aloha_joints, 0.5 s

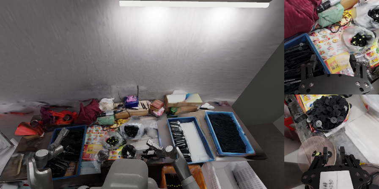R joints 8 38 -24 -103 15 37 56, 364 -66 45, 15 78 -60, 92 -33 -20, 27. L joints 24 43 -56 -119 -17 58 -68, 360 436 258, 78 -30 -56, -35 -93 0, 70. Camera -89 -31 1218, 70 1 -71, 5 -100 4
[0.411, 0.747, -0.977, -2.073, -0.300, 1.005, -1.180, 1.00, 0.136, 0.660, -0.417, -1.797, 0.258, 0.637, 0.970, 0.39]

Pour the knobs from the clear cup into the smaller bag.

[0.411, 0.747, -0.977, -2.073, -0.300, 1.005, -1.180, 1.00, 0.137, 0.649, -0.428, -1.783, 0.250, 0.625, 0.964, 0.00]
